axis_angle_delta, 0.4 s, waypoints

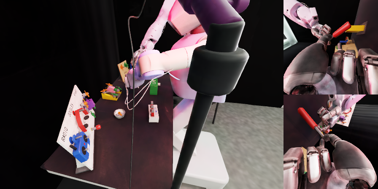R 454 -210 211, 7 77 -63, -56 55 62, 6, tips -46 -82 194, -44 -95 194, -28 -75 101, -8 -76 93, 11 -84 84. L 434 -158 166, -41 -91 1, 68 -31 -67, 34, tips -49 74 196, -47 116 195, -28 79 96, -7 80 91, 13 87 82. Camera 236 816 597, 12 -82 -55, -99 -15 0

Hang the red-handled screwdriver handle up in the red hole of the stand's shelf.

right position: 0.1 0.4 -0.2; rotation: -0.27 0.80 0.53 1.0; gripper: 0.0; thumb: 0.0 0.0 0.0; index: 0.0 0.0 0.0; middle: 0.0 0.0 0.0
left position: 0.1 -0.2 0.1; rotation: -0.80 -0.26 -0.54 0.9; gripper: 3.6; thumb: 0.0 0.0 0.0; index: 0.0 -0.1 0.0
